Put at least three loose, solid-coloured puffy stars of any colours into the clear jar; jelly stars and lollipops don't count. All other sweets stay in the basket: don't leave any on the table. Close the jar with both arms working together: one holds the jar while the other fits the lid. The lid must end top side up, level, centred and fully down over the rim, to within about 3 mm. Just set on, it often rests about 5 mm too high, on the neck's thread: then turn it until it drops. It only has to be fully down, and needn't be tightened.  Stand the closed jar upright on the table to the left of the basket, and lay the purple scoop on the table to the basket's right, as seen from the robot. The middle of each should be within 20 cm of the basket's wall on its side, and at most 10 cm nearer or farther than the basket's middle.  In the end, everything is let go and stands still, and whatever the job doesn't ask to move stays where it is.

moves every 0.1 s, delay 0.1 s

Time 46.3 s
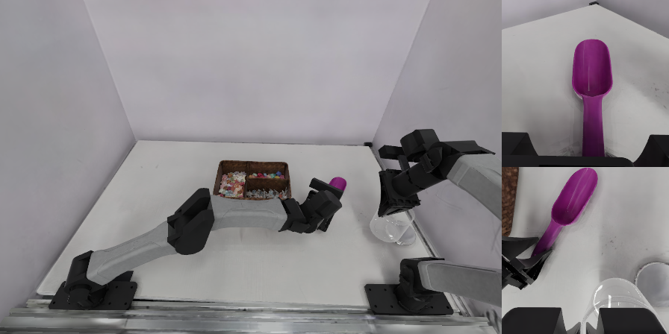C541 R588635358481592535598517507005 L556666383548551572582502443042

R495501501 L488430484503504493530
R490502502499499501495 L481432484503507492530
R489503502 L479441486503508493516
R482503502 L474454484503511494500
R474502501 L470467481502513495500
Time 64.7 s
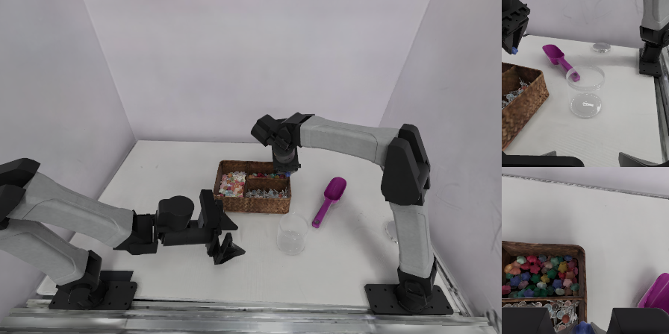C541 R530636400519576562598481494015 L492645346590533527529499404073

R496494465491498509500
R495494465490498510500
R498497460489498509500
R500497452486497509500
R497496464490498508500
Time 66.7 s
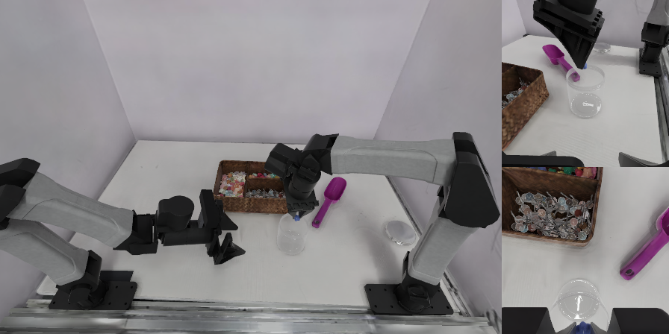C541 R531640360501593538599496509015 L492645346590533527529499404073

R495500495500501503500
R497499497
R498499499
R498498499500502502500
R498498499
R498498499
R498498499
R498498499
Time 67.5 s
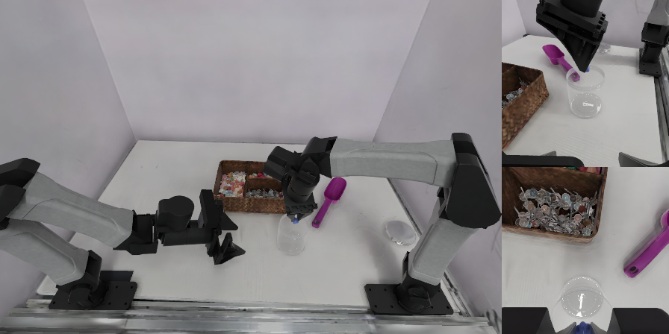C541 R530640359500593538599496509015 L492645346590533527529499404073

R498498499
R498498499
R499498500
hold
hold
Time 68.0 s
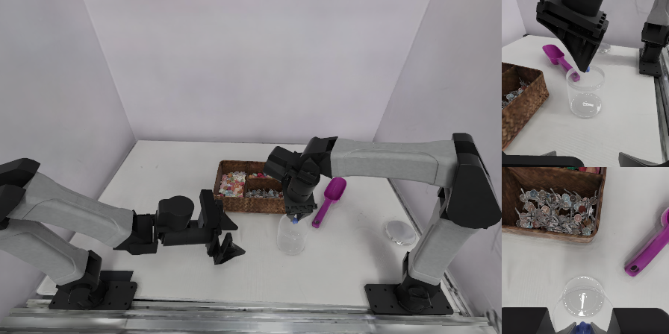C541 R529640358499593538600497508015 L492645346590533527529499404073

R500503501
R500507501
R502520502499500499500
R504532502498500497500
R506537502497500496500
R507538502497500495500
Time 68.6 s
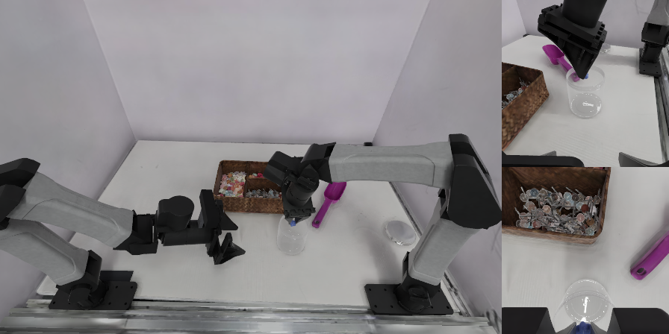C541 R528645359497592539600500508015 L492645346590533527529499404073

R507531501497499495514
R507523501497499495509
R506515501497500496500
R504512502497500497500
R500492504499500500500
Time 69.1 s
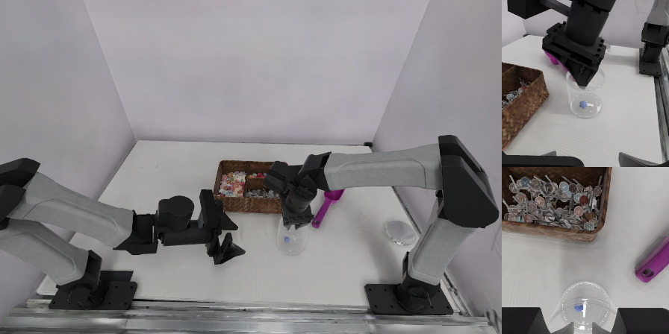C541 R529651359498592538600499508022 L492645346590533527529499404073

R496472507500500502500
R496456511501500503500
R490443517503501506500
R492457530504502503508
R494476542505503501508
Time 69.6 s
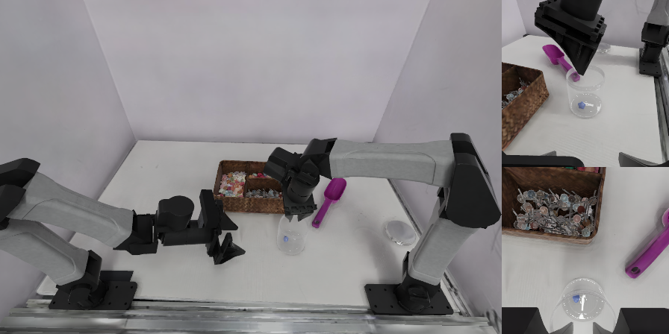C541 R529640360499592538600499507024 L492645346590533527529499404073

R497492538504503498505
R500504540503503495508
R499504543504503496508
R499502551506504497505
R499500544506503498500
